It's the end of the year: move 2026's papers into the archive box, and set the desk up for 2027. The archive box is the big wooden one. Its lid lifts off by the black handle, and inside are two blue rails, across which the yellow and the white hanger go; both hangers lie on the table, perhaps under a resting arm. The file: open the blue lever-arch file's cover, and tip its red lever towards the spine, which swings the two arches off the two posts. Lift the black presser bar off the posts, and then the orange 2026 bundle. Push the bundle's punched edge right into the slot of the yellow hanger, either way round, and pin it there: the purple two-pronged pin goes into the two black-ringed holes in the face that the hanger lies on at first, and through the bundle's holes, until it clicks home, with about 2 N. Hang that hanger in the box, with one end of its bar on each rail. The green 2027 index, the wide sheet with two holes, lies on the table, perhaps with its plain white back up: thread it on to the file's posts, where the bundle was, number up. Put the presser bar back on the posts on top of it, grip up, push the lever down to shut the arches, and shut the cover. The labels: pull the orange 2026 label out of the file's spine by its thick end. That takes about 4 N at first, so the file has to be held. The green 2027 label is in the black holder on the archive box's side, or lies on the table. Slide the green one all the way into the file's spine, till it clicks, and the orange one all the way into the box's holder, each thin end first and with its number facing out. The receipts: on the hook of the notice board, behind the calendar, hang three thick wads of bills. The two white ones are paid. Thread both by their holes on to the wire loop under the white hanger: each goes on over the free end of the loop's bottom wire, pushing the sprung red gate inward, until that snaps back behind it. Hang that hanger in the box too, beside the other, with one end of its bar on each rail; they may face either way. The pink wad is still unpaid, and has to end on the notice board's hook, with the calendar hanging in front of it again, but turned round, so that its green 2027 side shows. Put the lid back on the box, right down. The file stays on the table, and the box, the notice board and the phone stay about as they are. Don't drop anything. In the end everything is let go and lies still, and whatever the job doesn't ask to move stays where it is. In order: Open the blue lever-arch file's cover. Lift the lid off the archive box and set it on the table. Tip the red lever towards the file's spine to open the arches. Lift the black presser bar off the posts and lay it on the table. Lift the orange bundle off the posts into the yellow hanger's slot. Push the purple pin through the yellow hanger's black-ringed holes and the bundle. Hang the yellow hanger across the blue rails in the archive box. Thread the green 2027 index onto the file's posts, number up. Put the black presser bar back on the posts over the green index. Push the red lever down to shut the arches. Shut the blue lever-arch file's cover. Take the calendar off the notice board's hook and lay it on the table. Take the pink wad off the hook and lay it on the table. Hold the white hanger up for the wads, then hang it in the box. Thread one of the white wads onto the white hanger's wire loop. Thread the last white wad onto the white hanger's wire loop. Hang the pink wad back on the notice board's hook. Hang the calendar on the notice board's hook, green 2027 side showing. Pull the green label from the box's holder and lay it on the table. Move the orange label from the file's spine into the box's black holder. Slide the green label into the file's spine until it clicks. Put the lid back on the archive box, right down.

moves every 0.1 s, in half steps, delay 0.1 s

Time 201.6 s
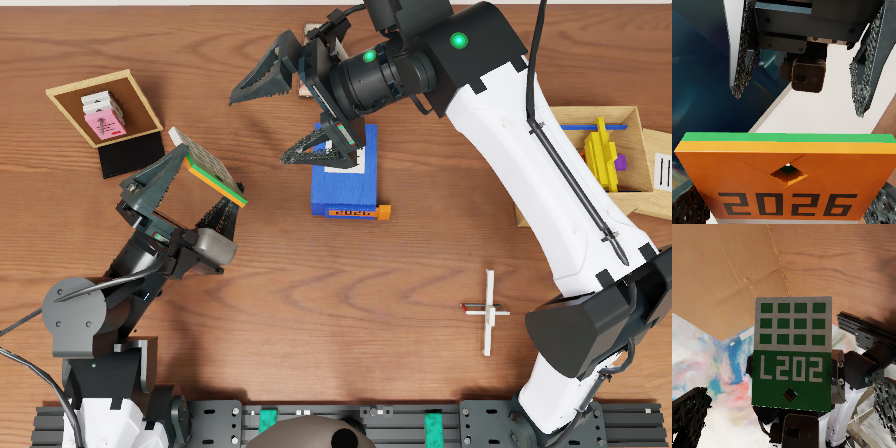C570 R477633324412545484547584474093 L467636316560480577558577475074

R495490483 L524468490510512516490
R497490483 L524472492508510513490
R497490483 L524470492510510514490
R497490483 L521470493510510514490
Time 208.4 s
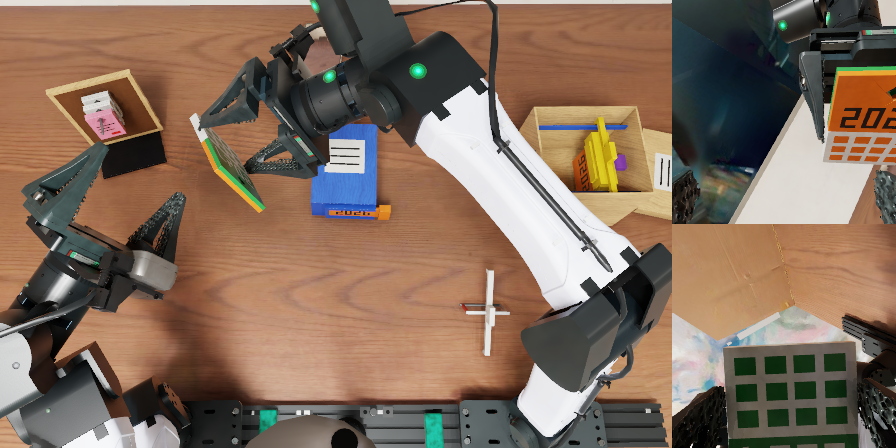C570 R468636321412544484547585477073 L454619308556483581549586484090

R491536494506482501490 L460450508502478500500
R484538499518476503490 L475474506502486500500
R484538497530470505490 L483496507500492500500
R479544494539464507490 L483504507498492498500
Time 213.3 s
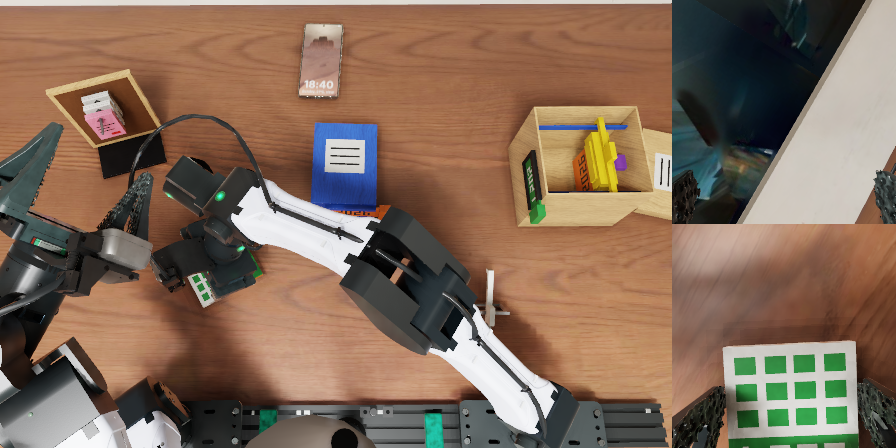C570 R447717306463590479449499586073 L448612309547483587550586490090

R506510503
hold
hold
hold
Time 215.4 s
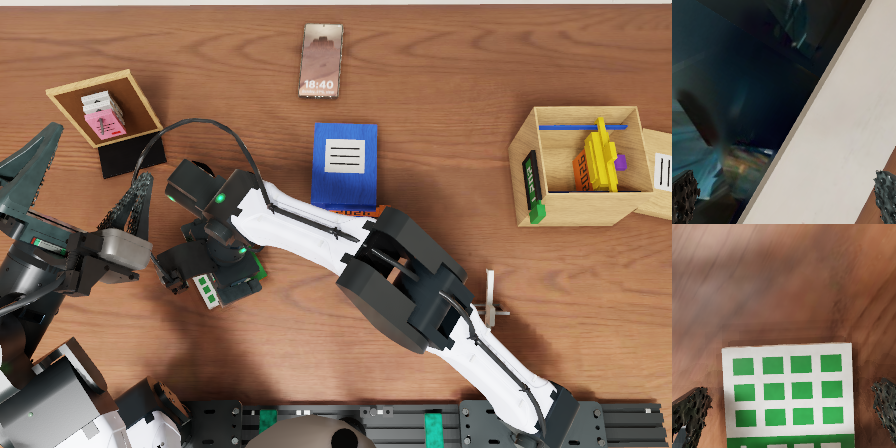C570 R448719306465591479449500586093 L448612309547483587550586490090

R508442528503504509500
R495426530506502513500 L492526511495494491469
R491412529507502517500 L484550522492490485469
R496394524507500517500 L474568532490484476484
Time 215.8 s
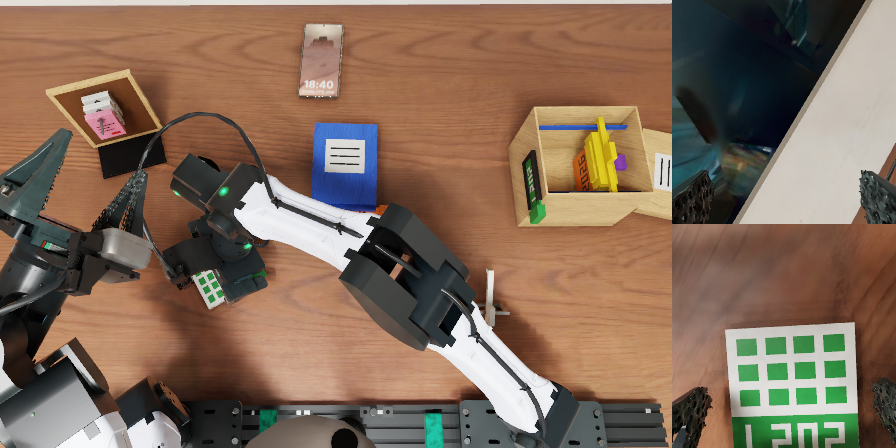C570 R450718307467592478450502587093 L448615310546484587552584489068

R505380521505500517500 L467568539490478474500
R505388521503498517500 L470548532496480477500
R519410509505512517460 L468544533494478477500
R537436496506524513460 L466550535490478472500
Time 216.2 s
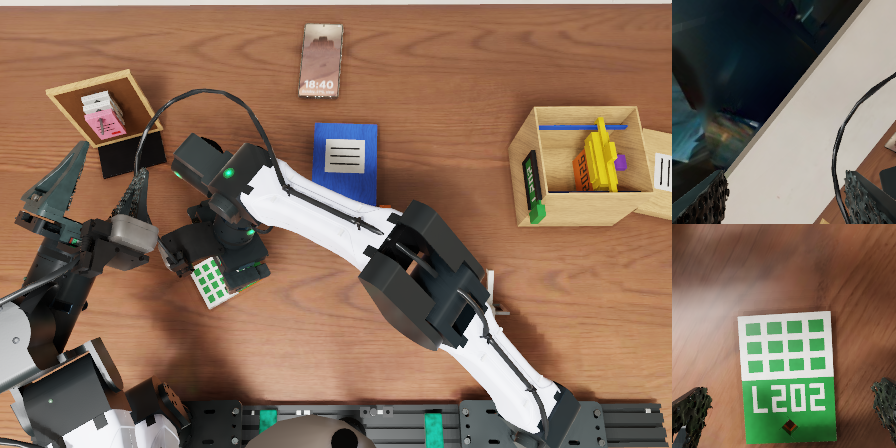C570 R452708309464591479451500587083 L444627315537484592563577488060

R554454481503530507460 L466556537488478472500
R562458478501538504477 L461564540487476467500
R568462481501546506488 L458568544485476465500
R561464484501542506500 L464560537487478469500
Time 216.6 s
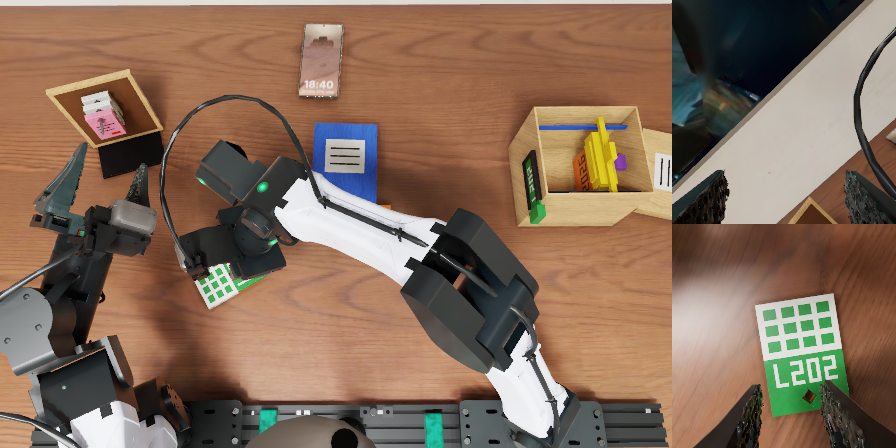C570 R459703306458590487462496592031 L440636321525485596573567491060

R563464486501546506500 L464562537487478467500
R567468487501548508500 L466564535489478468500
R563474488501544506500 L468558531489480470500
R558474483501542506500 L468564533487480467500
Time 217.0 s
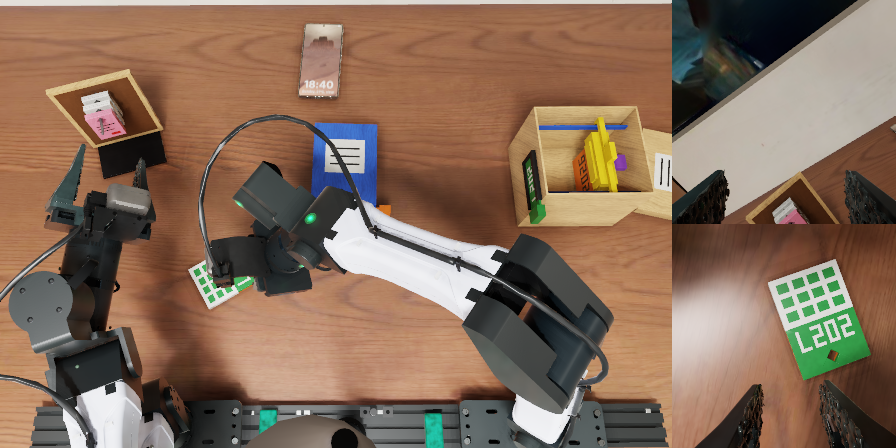C570 R469700302453588496480494598031 L435647327513489599583555495060

R556476479503542509500 L466562533489478468500
R552480478501538506500 L471560530487482469500
R556478481501542508500 L469566529485480467500
R558480481503544509500 L470562532489478466500
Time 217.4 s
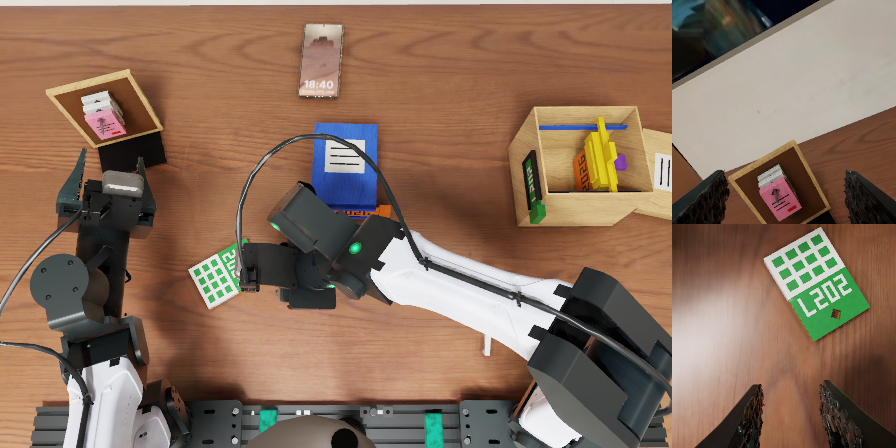C570 R478698299451587506499492600031 L430657332501495600590543501060

R554486482501540508500 L475554528491482470500
R559486485503544509500 L467556539491480468500
R568488483503548509500 L463542551498478465500
R555490487503540507500 L473528542499484471500
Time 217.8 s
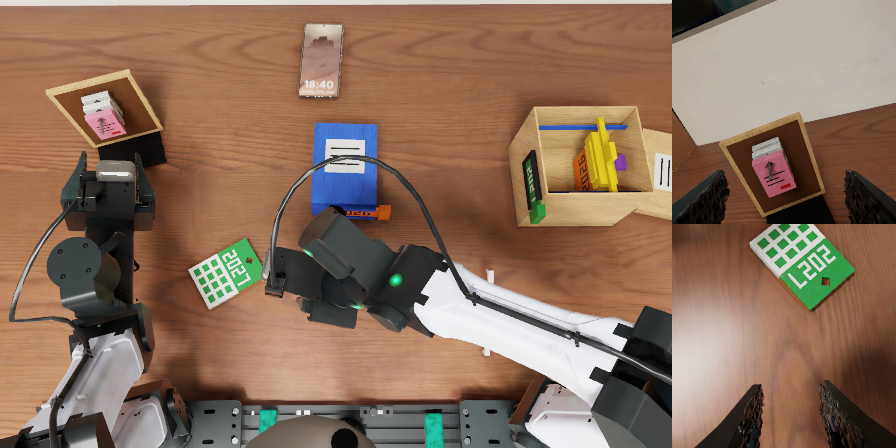C570 R487697296450585517518491598031 L425668337490502600595529508060

R552488490503540509500 L473524542499482471500
R559496489503542507500 L474520546503482472500
R561498486501540504500 L476528547500484474500
R561494488503542507500 L472536546499482471500
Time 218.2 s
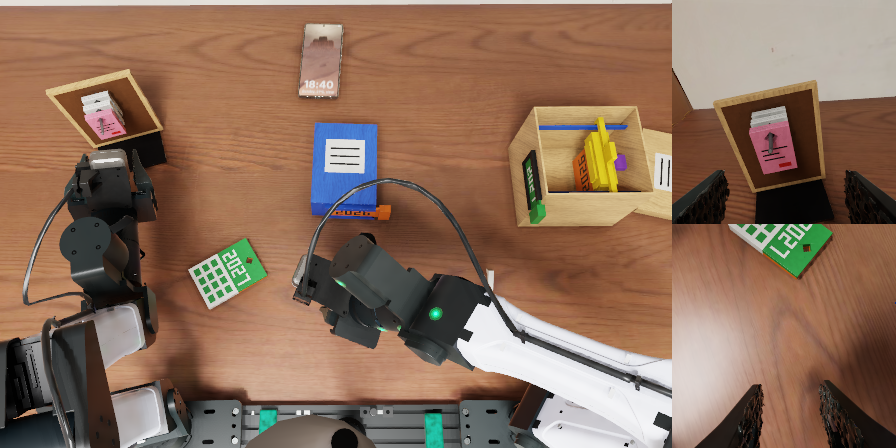C570 R495696293452584526536491593031 L420678343481511598597517517060

R565496488503546507500 L471538550499480469500
R562498490503542507500 L476532549501482472500
R568496491505548507500 L486510536505490481500
R579498489505554507500 L494490525510496489500
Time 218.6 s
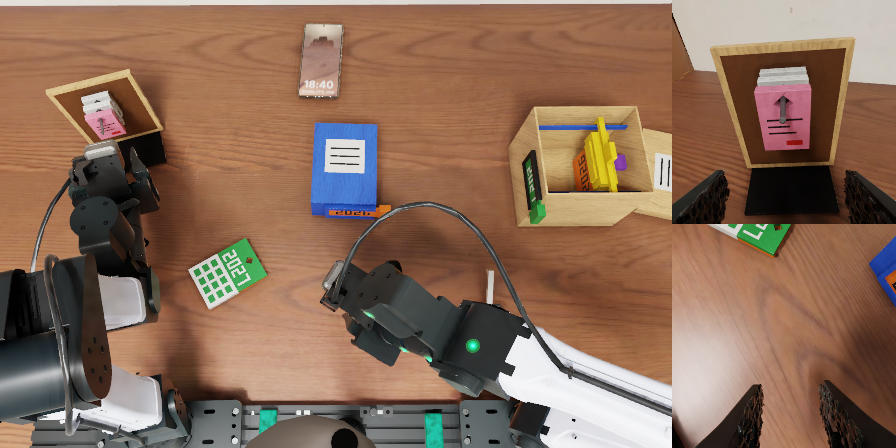C570 R504694290455582536552491585031 L415688347473520594596505526060

R587498486507560509500 L494482523511500494500
R588494492508564513500 L492484523509502495500
R590494495510566514500 L493492531505504495500
R589494499510568514500 L494498537503504494500
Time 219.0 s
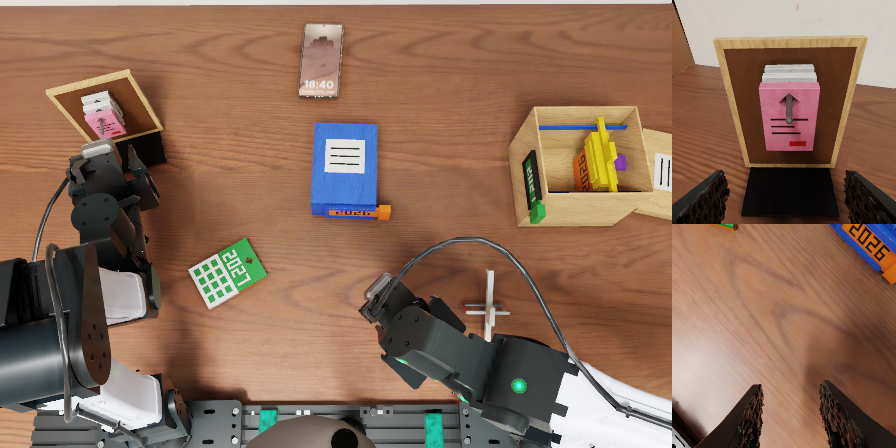C570 R517694285464581546570491571031 L415688349472520594596502528060

R589494501512568516500 L489504541501504496500
R589494503513570518500 L489506543501504496500
R586490504514570523500 L491498533503504496500
R582484507516572527500 L496492526505504497500
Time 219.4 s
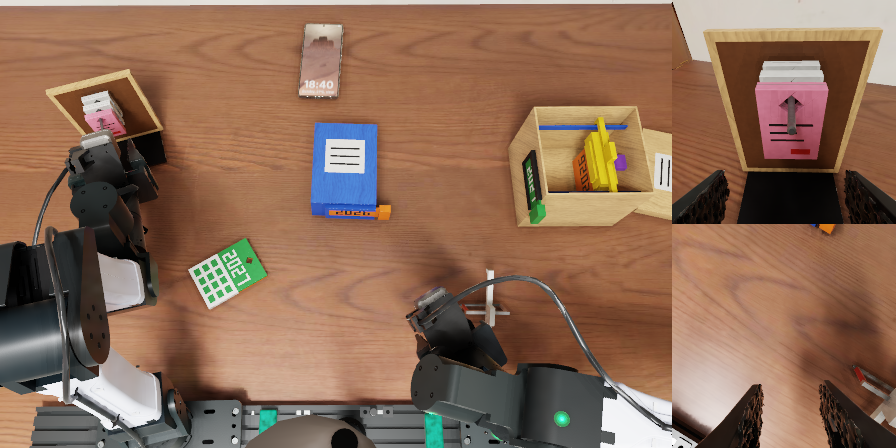C570 R531694281477580556586490550031 L413691352472522593596501528059

R553484513516558527500 L497488518505504497500
R519482517515542529500 L499488518505504497500
R505484519513526522500 L499488518506504499500
R506488515510516514500 L499484520506504499500
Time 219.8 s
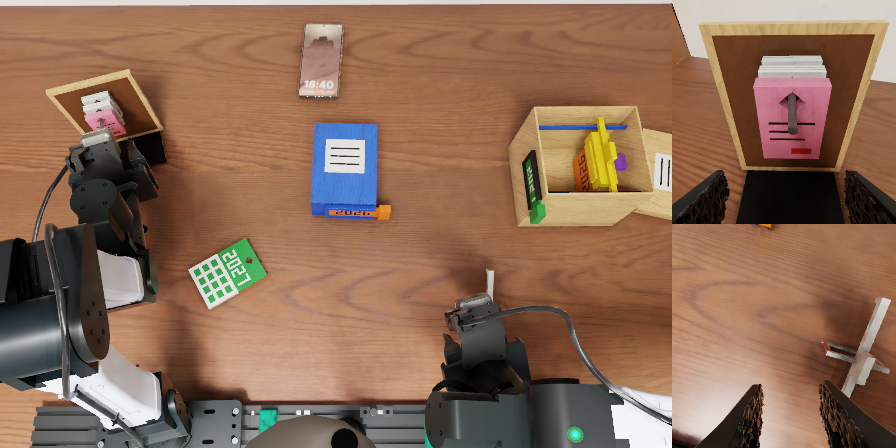C570 R539693280485577563596495529031 L413691353473523593596501528059

R504492513509510508500 L498490514504504499500
R504492511509508506500 L499494508
R505494509508504503500
R503498505
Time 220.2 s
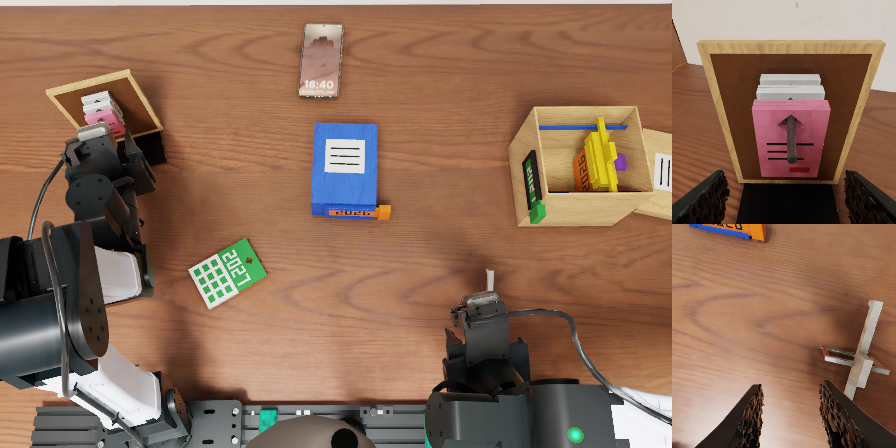C570 R539692281486574566597498523031 L413689355474521594596500526059

hold
R502504500
R502506500
R502504498
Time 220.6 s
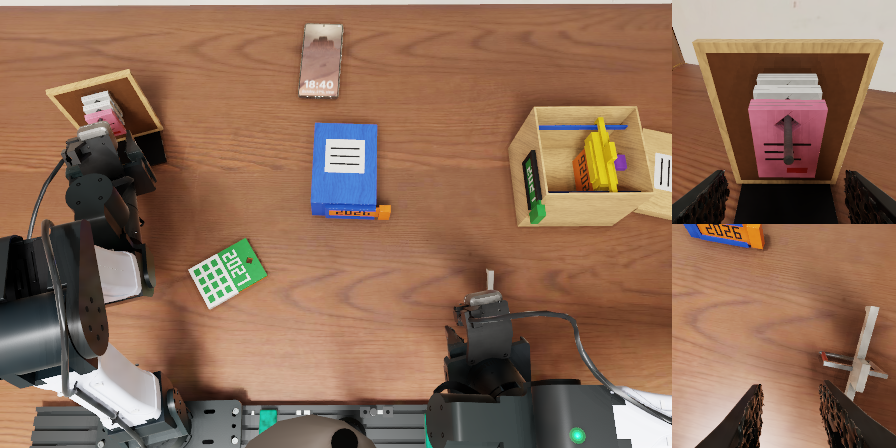C570 R540691282485573567597499523031 L413690355475521594597500526059

hold
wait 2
R505504507492502501500
R512506514485506504500
R515506521484506501500
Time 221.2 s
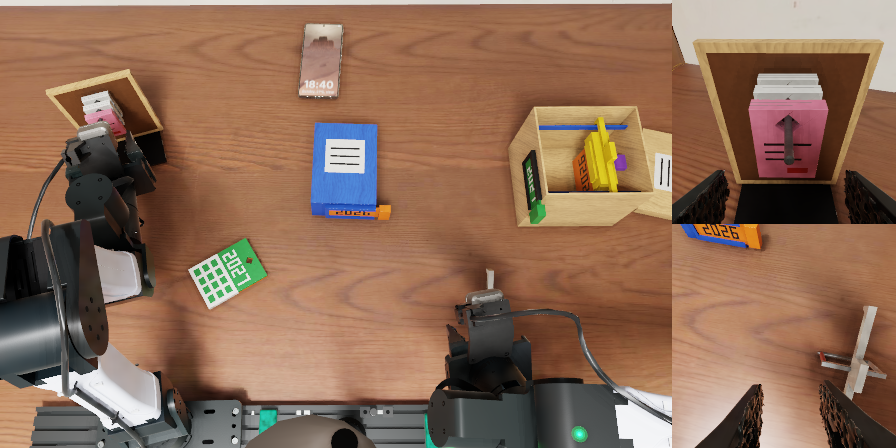C570 R541691283486573567598500520031 L413690355475521594597500526059

R513510518484498497500
R507498519484494497500
R503486521484494499500
R510490512478498498500
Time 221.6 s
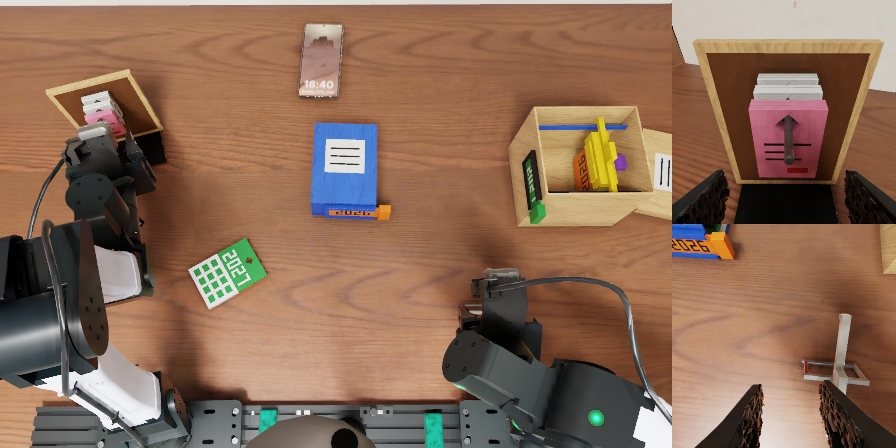C570 R546692288492577564599502510031 L413690355475521594597500526059

R517490505474502500500
R522494500471506503500
R525494498471508505500
R514504498477504504500
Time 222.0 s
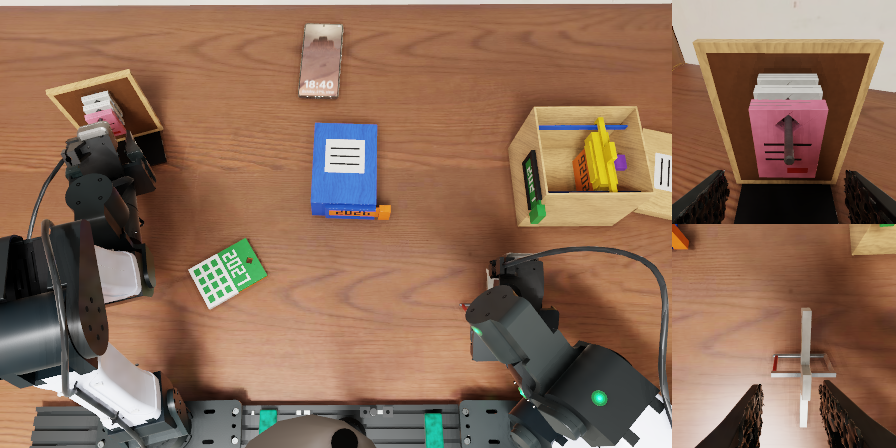C570 R553692289501584554600499499031 L413690355475521594597500526059

R502514498485498504500
R498518498489496502500
R500522498491498503500
R500520498493500503500
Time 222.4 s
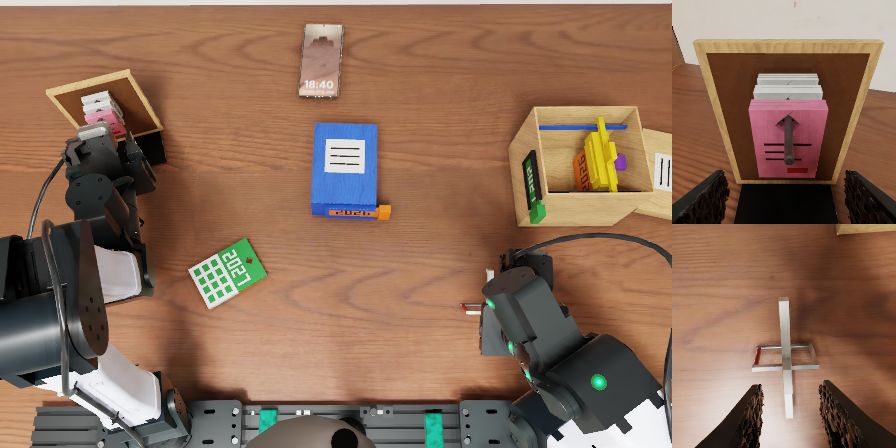C570 R556695289504588547600497496031 L413690355475521594597500526059

R494518497495498503500
R490518498497496506500
R488518498497496506500
R488516498497496506500
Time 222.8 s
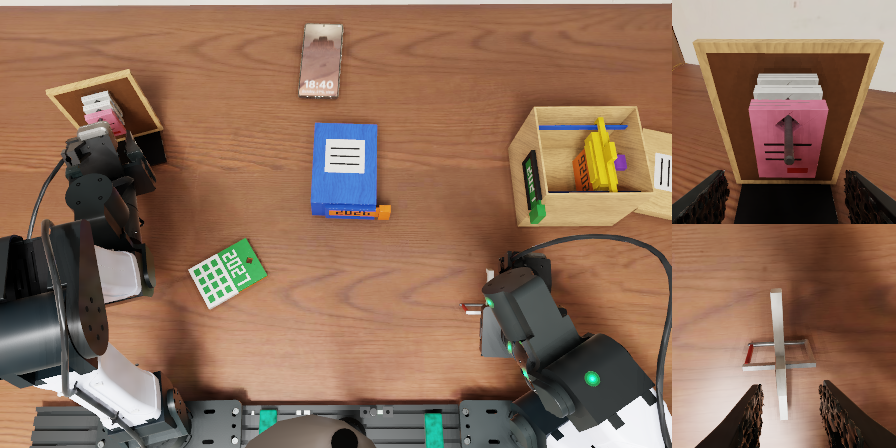C570 R557698288505589545600496496031 L413690355475521594597500526059

R486516500499496506500
R486512500499496506500
R486506500499496506500
R488500502501498508500
